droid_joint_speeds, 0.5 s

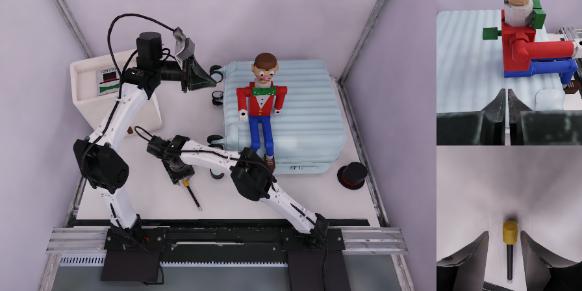R joints 64 144 128 -61 6 32, 223 154 35, 20 15 -97, 52 -86 -3, 36. L joints -17 106 109 -23 71 18, 384 23 386, 1 -99 -10, -100 -1 1, 0. Camera -198 -24 971, 52 4 -85, 1 -100 -4

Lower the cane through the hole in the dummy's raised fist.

[0.00, 0.00, -0.01, 0.00, 0.01, 0.01, 0.57, 0.00, 0.00, 0.00, 0.00, 0.00, 0.00, 1.00]
